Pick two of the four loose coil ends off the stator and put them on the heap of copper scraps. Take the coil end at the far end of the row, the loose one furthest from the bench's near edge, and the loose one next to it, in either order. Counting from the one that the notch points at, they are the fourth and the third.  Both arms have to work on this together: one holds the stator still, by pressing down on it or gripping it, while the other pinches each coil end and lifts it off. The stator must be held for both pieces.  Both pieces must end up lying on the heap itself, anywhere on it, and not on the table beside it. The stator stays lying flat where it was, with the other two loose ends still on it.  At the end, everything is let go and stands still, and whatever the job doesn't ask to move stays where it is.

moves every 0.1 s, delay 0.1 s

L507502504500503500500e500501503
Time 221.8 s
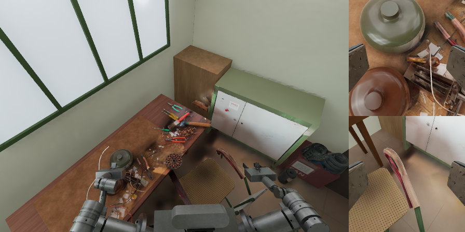C550 R622773374496563577600500505078e627747227 L402769367498581559600501503078e400763252

L530510516500512499500e500503511
L557517527501522498500e500505520
L579522532502530497500e500506527
L595524533504535496500e500506534
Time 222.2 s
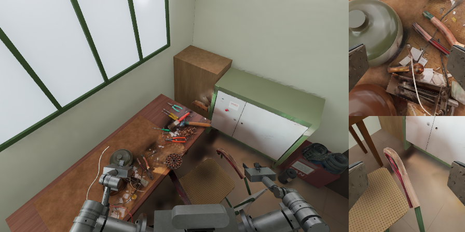C550 R622773374496563577600500505078e627747227 L417774375512581558598500480078e400764257

L602523529505536495500e500505538
L603521522506536494500e501504541
L596517515506533494500e502502540
L583514509506528494500e503501538
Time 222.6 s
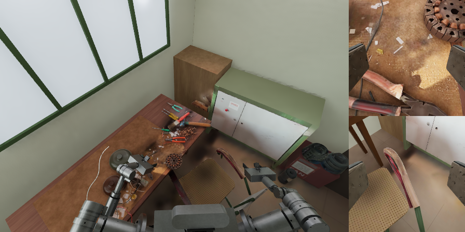C550 R622773374496563577600500505078e627747227 L463786388550574546569499428078e399766273

L568510506506522494500e503500531
L551507503504516495500e503499524
L530503502502509497500e503499516
L512500501500503499500e502500507
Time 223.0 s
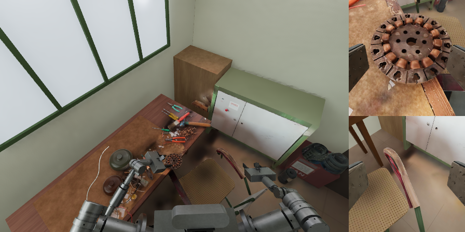C550 R622773374496563577600500505078e627747227 L484790390564568537550500413078e399766283

L505498500
L503499500
L503499500
L503499500
L503499500
L503499500
L503499500
L503499500
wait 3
R498502502e499502502
R493509508499500502500e496508510
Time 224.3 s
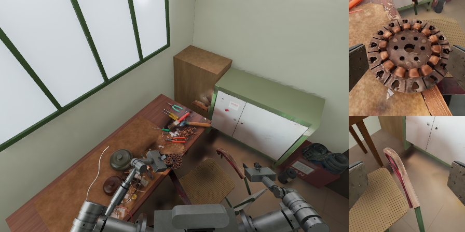C550 R622773374496563577600500505078e627748228 L486790391565567536548501412078e400766285

R484517516498499504500e492516520
R473524524498498505500e488522529
R460529531497496505500e484525537
R446531536496494505500e480527546
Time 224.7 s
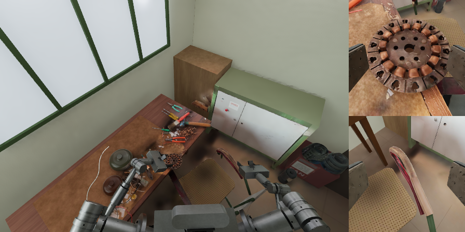C550 R611783383490566574599506508078e621755240 L486790391565567536548501412078e400766285

R431530538495492506500e475525551
R415525539495490505500e471522555
R402518538496488503500e468517558
R394510532496485501500e466511557
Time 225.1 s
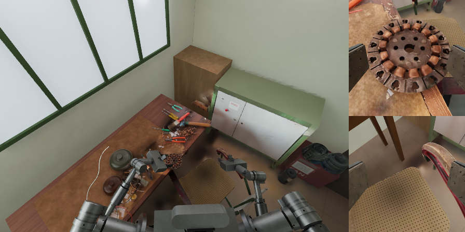C550 R581794396478570567597513519078e611764258 L486790391565567536548501412078e400766285

R391502524497483499500e464505555
R392496517498483497500e464500551
R398491509499484495500e465495546
R409487502501485494500e467492538
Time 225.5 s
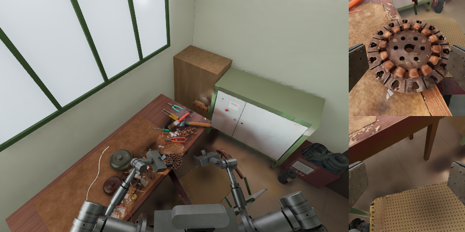C550 R530795404464575556589511544078e594765281 L486790391565567536548501412078e400766285

R423486498502486493500e472491531
R438487496502488493500e477491525
R456489495502492495500e483492517
R475493497502496497500e490495509
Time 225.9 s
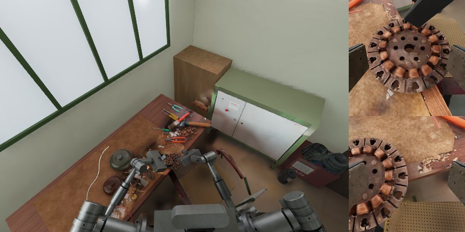C550 R503790401462577551581501559078e584762292 L486790391565567536548501412078e400766285

R491496499e496498503
hold
hold
hold
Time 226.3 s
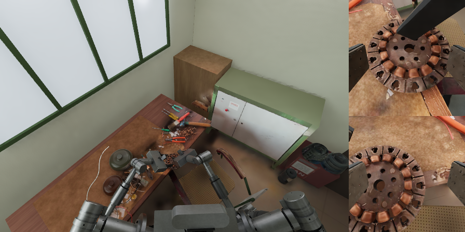C550 R500789401462577552580500560078e582761294 L486790391565567536548501412078e400766285

hold
R499501501500500500460 L500502499
R499503501500500500460 L501504499
R500504501500500500469e517504516 L501505500
R500502501500500500489e522505520 L501504500
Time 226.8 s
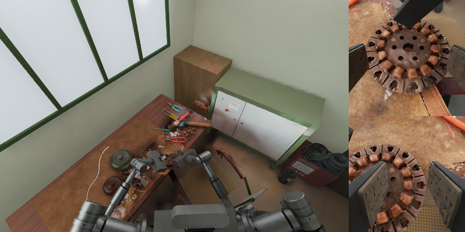C550 R500791401461577551580501559030e583762295 L486791391565567536548500412078e400766284

R500502501 L500503499
R501503502 L500503499
R500503500e511502510 L500503500
R500502500e514502513 L500503500
